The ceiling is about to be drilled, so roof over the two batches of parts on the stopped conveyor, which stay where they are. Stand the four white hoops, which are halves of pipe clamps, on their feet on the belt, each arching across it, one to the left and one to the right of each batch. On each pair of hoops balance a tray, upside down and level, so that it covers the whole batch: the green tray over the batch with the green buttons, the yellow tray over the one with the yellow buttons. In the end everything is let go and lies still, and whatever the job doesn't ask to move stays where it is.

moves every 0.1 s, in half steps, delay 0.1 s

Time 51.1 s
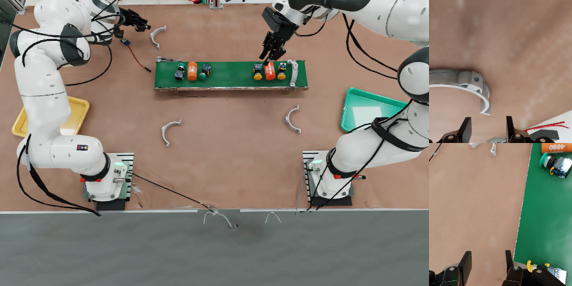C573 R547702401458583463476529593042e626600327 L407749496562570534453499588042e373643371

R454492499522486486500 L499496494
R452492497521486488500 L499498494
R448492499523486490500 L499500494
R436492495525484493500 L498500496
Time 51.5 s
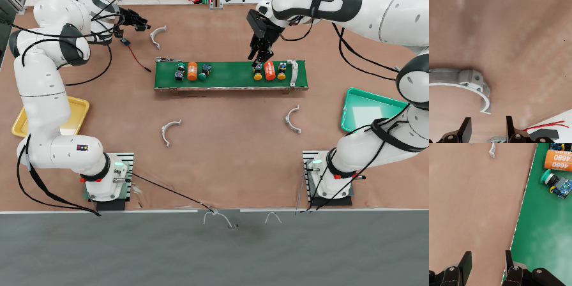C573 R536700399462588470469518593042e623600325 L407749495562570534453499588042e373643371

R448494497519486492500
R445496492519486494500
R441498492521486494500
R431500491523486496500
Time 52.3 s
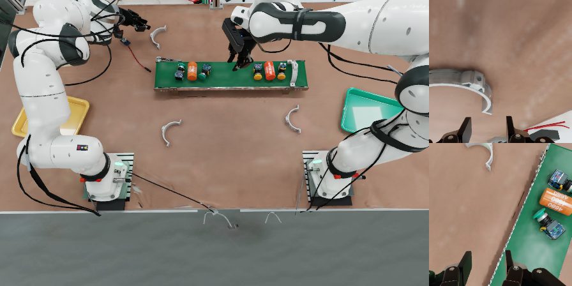C573 R515698393464592484456499590042e619600323 L406749495562571534453499588042e373642371

R439520492514490499500
R437524487514490499500
R433526487516488502500
R424528480516486502500
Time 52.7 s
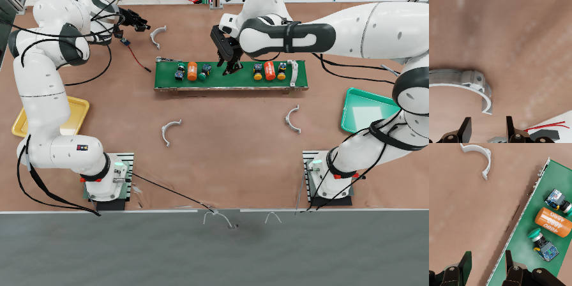C573 R504699389462592489450490586042e617601324 L406749495562571534453499588042e373642371

R439526484512490501500
R438528479512490501500
R434530479514490503500
R426534472516488506500
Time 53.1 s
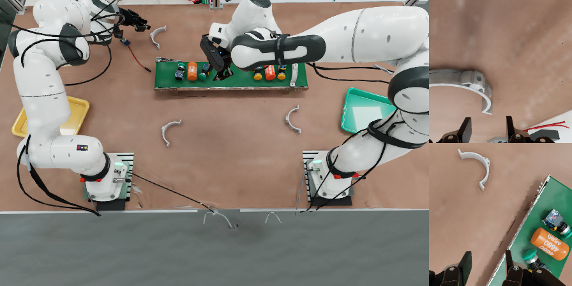C573 R494702383459591492446483582042e614602326 L406749495562571534453499588042e373642371

R440530476512490503500
R443534470512490503500
R443532468512490503500
R441532464512490505500
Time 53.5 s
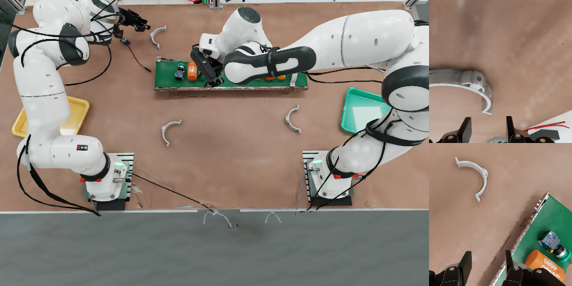C573 R485705378456589495442475578042e610604328 L406749495562571534453499588042e373642371

R455530471510492503500
R462528474508492503500
R468526481508494503500
R472524483508494501500
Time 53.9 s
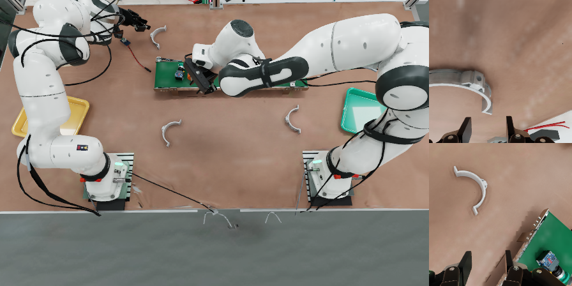C573 R477707372452588497440470574042e607605329 L406749495562571534453499588042e373642371

R474524483508494501500
R477522486506496501500
R481522490504496500500
R484520494
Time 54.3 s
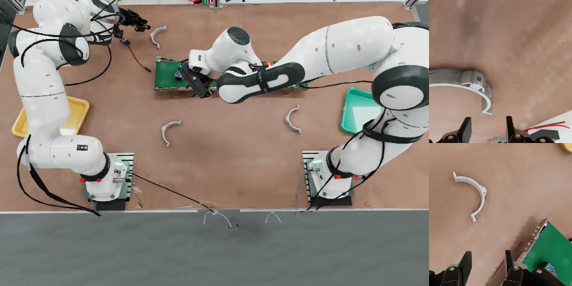C573 R474708369450587497439467572042e606606330 L406749495562571534453499588042e373642371

R486520495504496498500
R484520494506496499500
R484518494506498499500
R488518497
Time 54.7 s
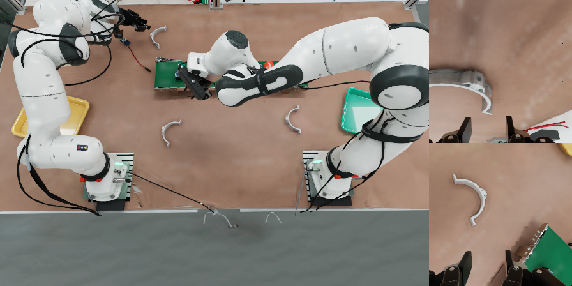C573 R472709367450586498438466570042e605607330 L406749495562571534453499588042e373642371

R494518501
R497516508
R499516510
R499514510
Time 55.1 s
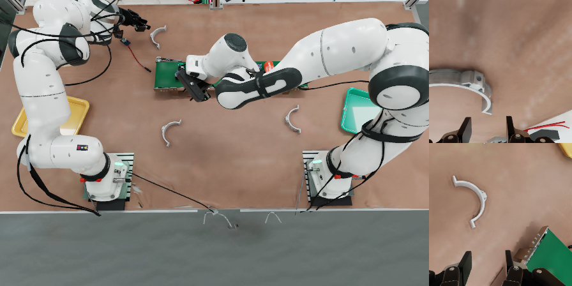C573 R471710366450587499438465570042e604607330 L406749495562571534453499588042e373642371

R497510506
R496504504
R496498502
R496494502
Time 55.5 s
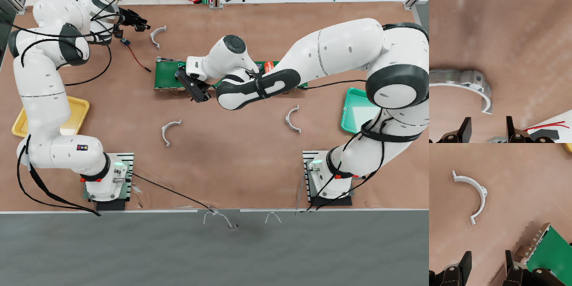C573 R472711367451587499437465570042e603608331 L406749495562571534453499588042e373642371

R496494502
hold
hold
hold
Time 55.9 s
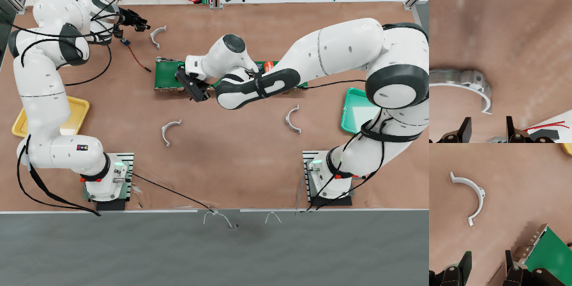C573 R471710367450587499438465570042e603608331 L406749495562570534453499588042e373642371

R502504498
R502502498
hold
hold
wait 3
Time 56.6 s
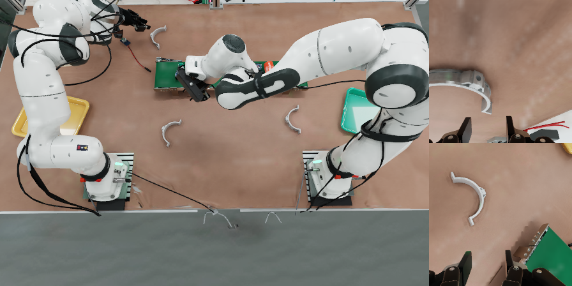C573 R471711367451587499438465570042e603608331 L406749495562571534453499588042e373642371

hold
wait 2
L520524504
L533544507
L535546510
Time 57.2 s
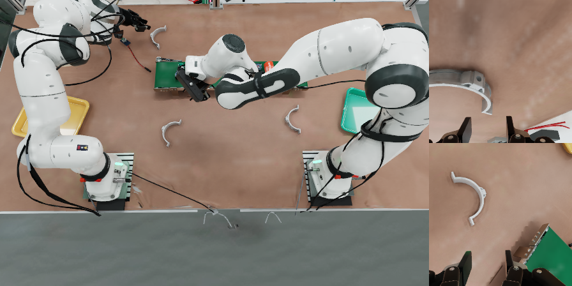C573 R471711367451587499437465570042e603608331 L408750495563570533453500588042e373644371

L537550516
L536544522
L534536524
L530530523
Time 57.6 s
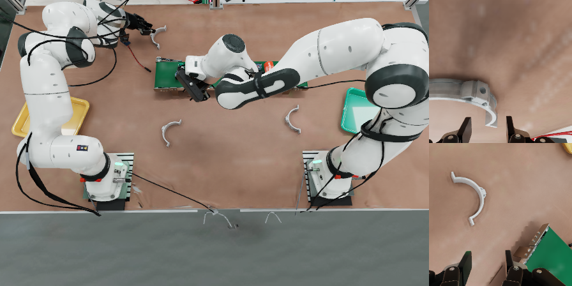C573 R471711367451587499437465570042e603608331 L413757496563570532454500589042e374649373

L522522520
L518518518
L516514516
L516514516
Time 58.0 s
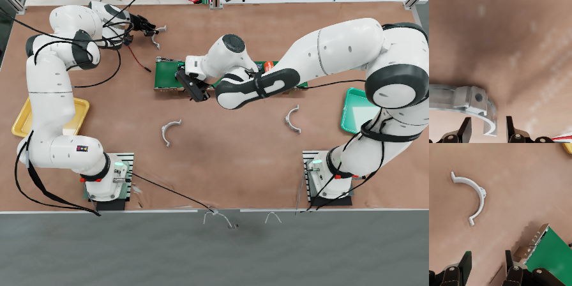C573 R471711367451587499437465570042e603608331 L415761497563570533454500589042e376653375

L516514516500494502500
L519514514498494502500
L519516514498494502500
L515512512
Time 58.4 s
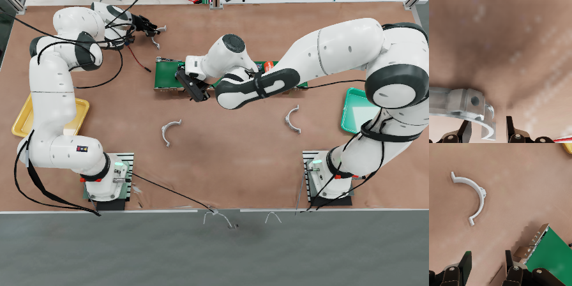C573 R471711367451587499437465570042e603608331 L417762499563570533454500589042e376656375

L509508509
L505504507
L503502506
L504502504
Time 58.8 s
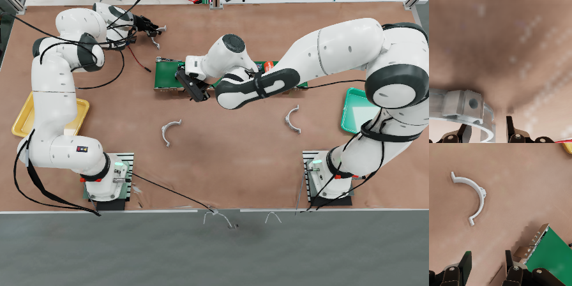C573 R471711367451587499437465570042e603608331 L418763499563570533454500589042e377657376

L504502504
L504502502
hold
L500502500500498502460
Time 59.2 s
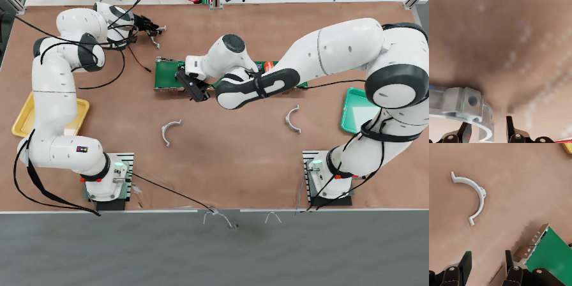C573 R471711367451587499437465570042e603608331 L419763500562570534452500588042e378657376

L496502500500500500460
L494502499500500500460
L496502500500500500475
L498500500500500500490
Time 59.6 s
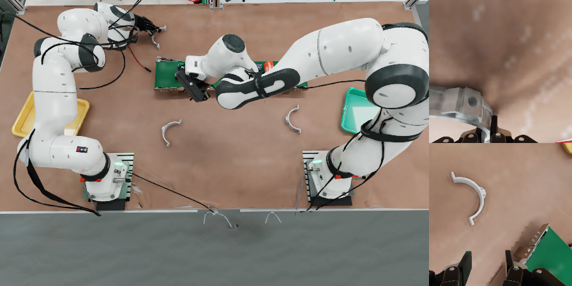C573 R471711367451587499437465570042e603608331 L418763500562571534452499588009e378657376

L500500498500500498491
L500500498500500498491
L500500498500500498491
hold
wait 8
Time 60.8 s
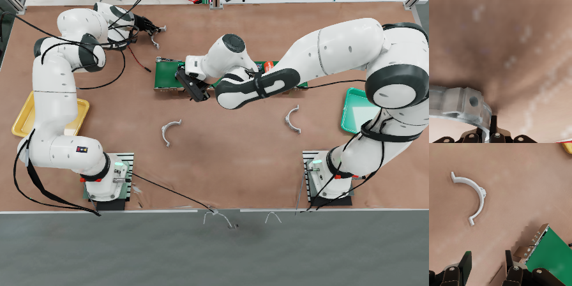C573 R471711367451587499437465570042e603608331 L418763500562571534451500587009e378657376

hold
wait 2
L502464498508510501491
L502430498516518500491
L515386490526528497491
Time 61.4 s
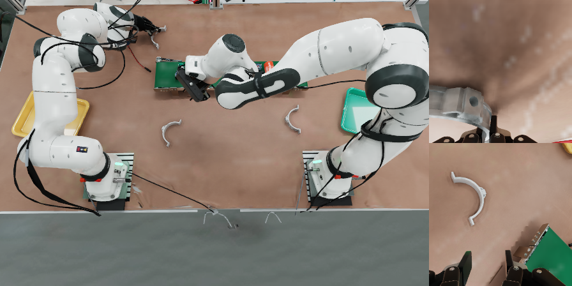C573 R471711367451587499437465570042e603608331 L418762500563570534454498589009e377655375

L526352479533534495491
L540336462537536496491
L552336445539538496491
L559348434538540498491
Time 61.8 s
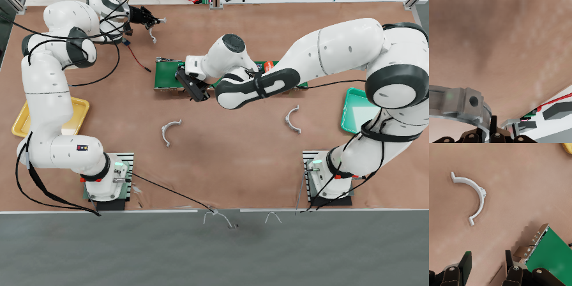C573 R471711367451587499437465570042e603608331 L423742499571561535470481594009e374646372

L564362426536540498491
L569384419536538498491
L573402417536538498491
L573426417534536500491
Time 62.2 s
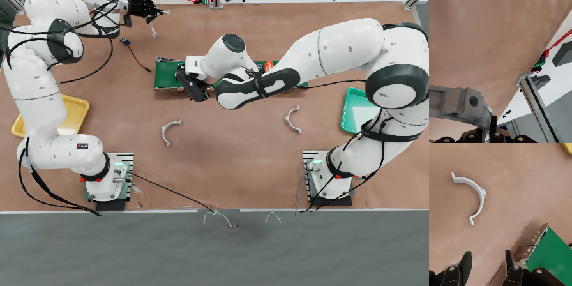C573 R471711367451587499437465570042e603608331 L434724491580552531489462592009e373634367

L573442419532534499491
L557456434526526499491
L557462436526526499491
L557464436528528499491
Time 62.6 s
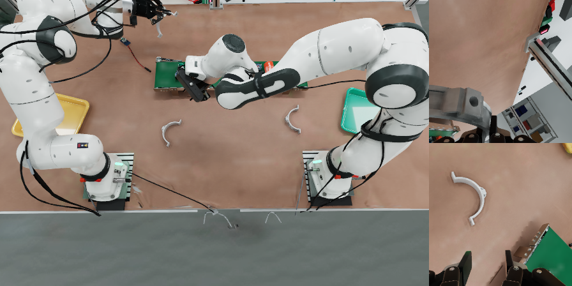C573 R471711367451587499437465570042e603608331 L446717481585546525503448585009e373629363

L548468445524524498491
L552468441526526499491
L557468440530528499491
L548472447524522498491
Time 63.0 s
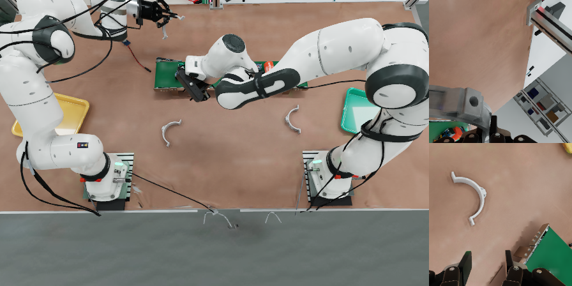C573 R471711367451587499437465570042e603608331 L455715474589542518515436576009e374627362

L552474443526524499491
L557476440528526499491
L546480448524522498491
L550480447526524499491
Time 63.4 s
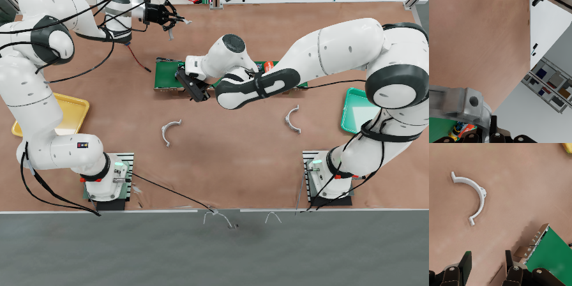C573 R471711367451587499437465570042e603608331 L464713466592538512522426563009e375626361

L556482441528528499491
L545484450524524500491
L552488447526526501491
L558492444530528501491
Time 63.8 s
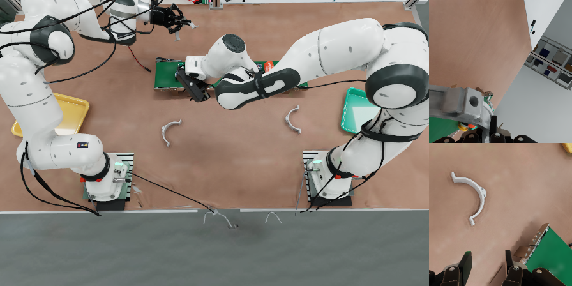C573 R471711367451587499437465570042e603608331 L472711460594534505527418550009e376626361

L547496451524524502491
L554500447526528503491
L560504442530532503491
L549506453526526505491
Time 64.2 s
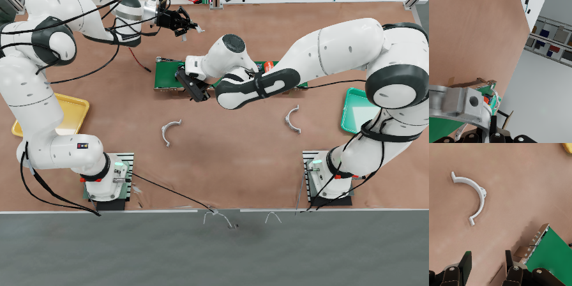C573 R471711367451587499437465570042e603608331 L480709452595532497531411533009e378626361

L555508451528528505491
L562510448530530503491
L553508457526526503491
L559508456526528503491
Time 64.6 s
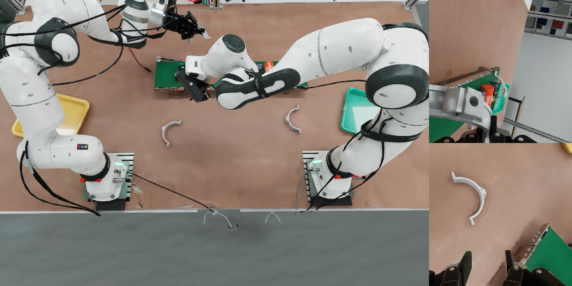C573 R471711367451587499437465570042e603608331 L489709444594532490533407517009e380626361

L563508454530532503491
L554506463526528503491
L562508460528528501491
L567510457530530501491
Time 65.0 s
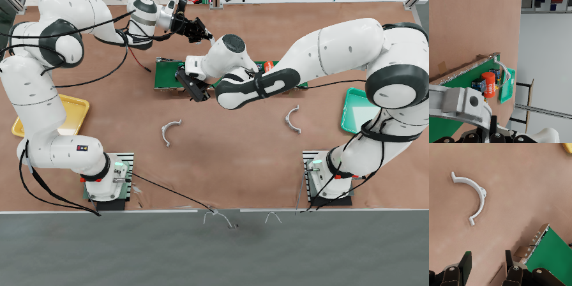C573 R471711367451587499437465570042e603608331 L497710437593533481534406500009e384627361

L560510462526528501491
L565510458526528501491
L569510457528530501491
L564510460528528501491
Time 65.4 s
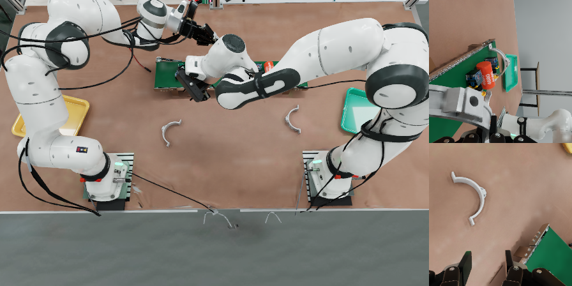C573 R471711367451587499437465570042e603608331 L506711429590535473531407483009e388629361

L569512457528528501491
L573514455530528501491
L569516459528526501491
L573520459528526501491
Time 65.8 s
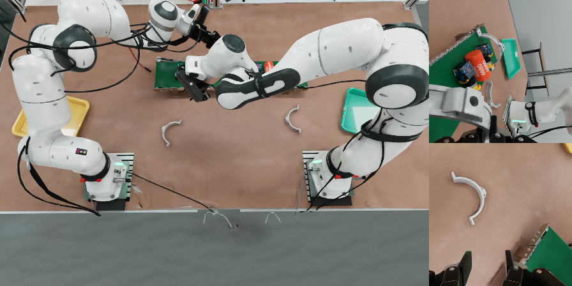C573 R471711367451587499437465570042e603608331 L516712421586537466526409466009e393631361

L577526460530526501491
L577528460530526501491
L578538462530524499491
L578546462530524499491
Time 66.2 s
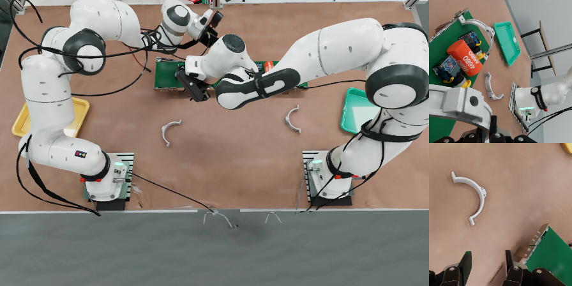C573 R471711367451587499437465570042e603608331 L526714412582541459518414452009e399634361

L576554464530524499491
L556542480524518500491
L547554489524518500491
L539564494528520501491
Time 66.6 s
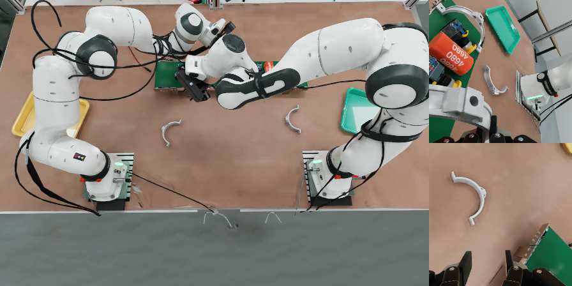C573 R471711367451587499437465570042e603608331 L535721405577544455511420441009e405640362

L537570496528520501491
L530558501522516502491
L523556506520512502491
L515550512520512502491
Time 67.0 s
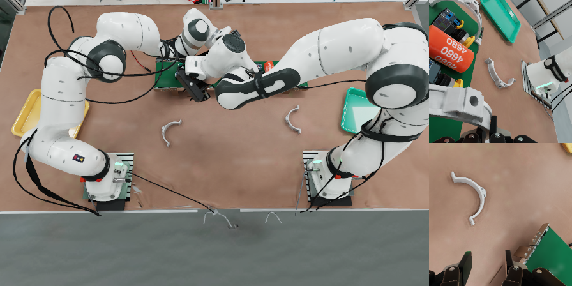C573 R471711367451587499437465570042e603608331 L539729403574547452504426433009e409645363

L509546515518510502491
L507542515516510504491
L507530513514506503491
L509522509510504505491
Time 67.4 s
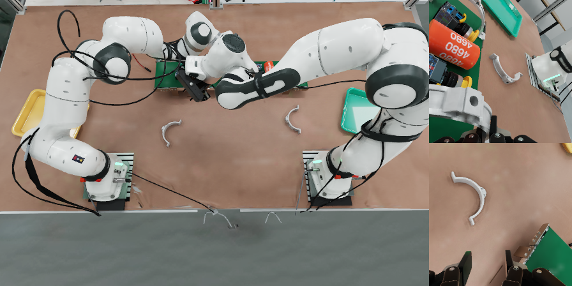C573 R471711367451587499437465570042e603608331 L539735404573549452500430429009e410649364

L507516507510504505491
L507514507508504505491
L505516507508502505491
L505520507507502507491
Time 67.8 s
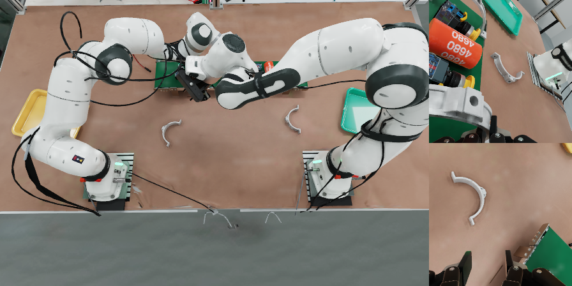C573 R471711367451587499437465570042e603608331 L539735404573549452499430428009e411651364

L505526507507502507491
L505530509507502507491
L507530509508502505491
L507524509508502505491
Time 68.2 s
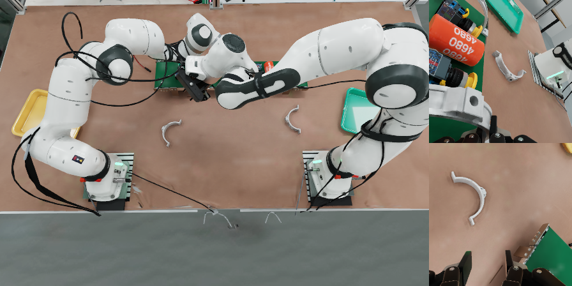C573 R471711367451587499437465570042e603608331 L539738403572549451500430429009e411651364

L507520509508502505491
L507514509508502505491
L507510509508502505491
L507510507508502505491
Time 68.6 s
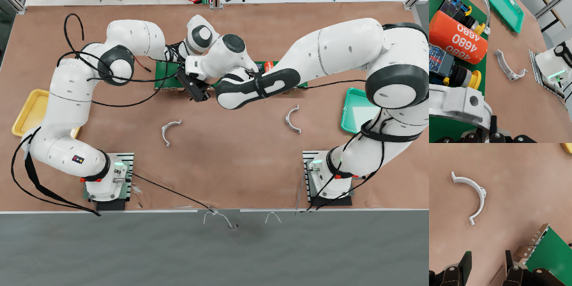C573 R471711367451587499437465570042e603608331 L539739404572549451499430429009e412653364

L505510507507502507491
L505508507506500505491
L506506505
L504504504
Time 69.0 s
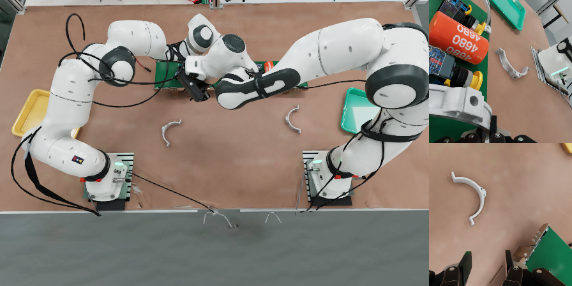C573 R471711367451587499437465570042e603608331 L540740404571551452499433426009e412653364

L500504502
hold
hold
hold
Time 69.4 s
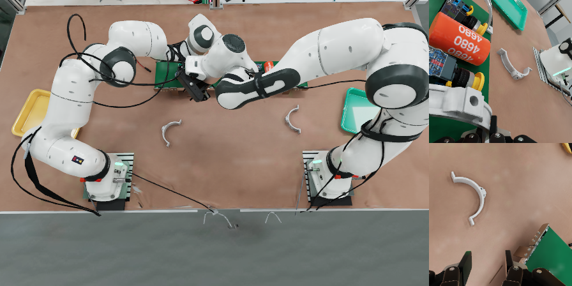C573 R471711367451587499437465570042e603608331 L540740404571552452500433426009e413653364

L498494502494502499491
L498486500488504495491
L496486500486504495491
L492488501487506493491
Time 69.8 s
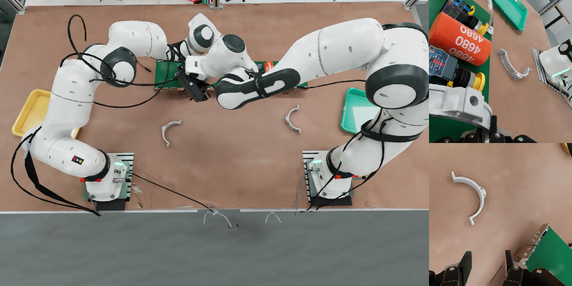C573 R471711367451587499437465570042e603608331 L540740405571551451500431428009e413654364

L492490501489504493491
L492488499491504493491
L494492497491504493491
L496496496491504493491
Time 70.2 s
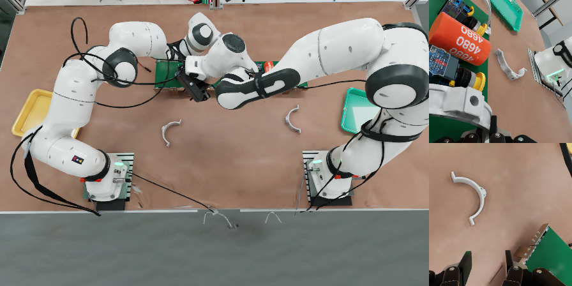C573 R471711367451587499437465570042e603608331 L539739405571548449498429430009e413657365

L497500494487504493491
L499506494485504490491
L499508494485504492491
L501510492487502493491
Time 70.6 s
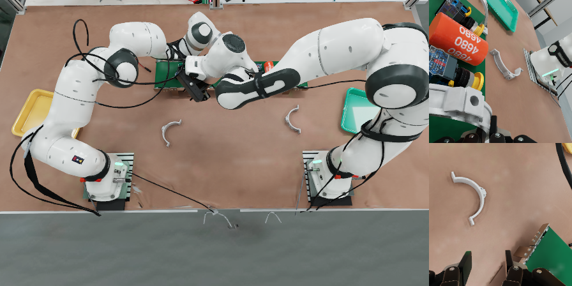C573 R471711367451587499437465570042e603608331 L539738406571545446495427432009e413659366

L501512492490500495491
L501512490492500497491
L499512490492500497491
L499512490492500497491
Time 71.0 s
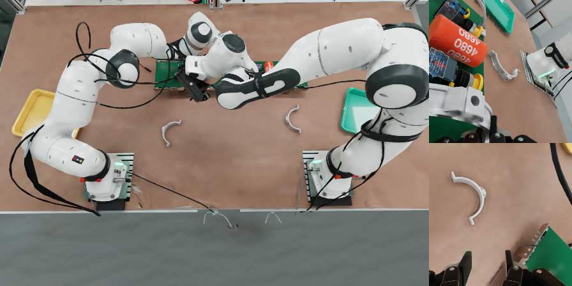C573 R471711367451587499437465570042e603608331 L539738406571543445493426433009e413661366

L499512490492500497491
L499512490492500497491
L499506490492500497491
L499500488492500497491
L499500488492500497527
L499500488492500497527
L499502488492500497527
L499498490494500497516
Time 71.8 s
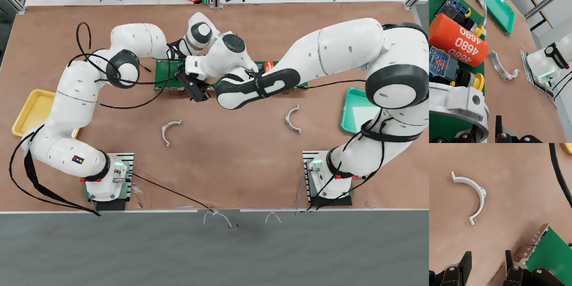C573 R471711367451587499437465570042e603608331 L539740406571543445494425434032e413662366

L499490492
L498484496
L498484498
L496490498
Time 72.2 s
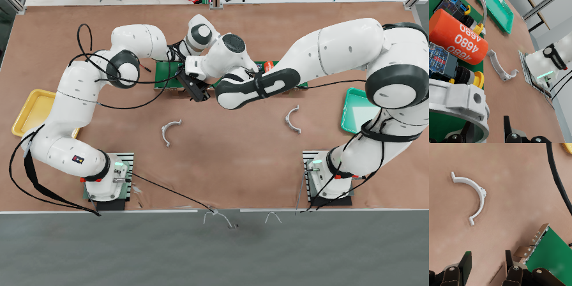C573 R471711367451587499437465570042e603608331 L539739405572541444493424435036e412663366

L496496496
L496498496
L496498496
L496498498
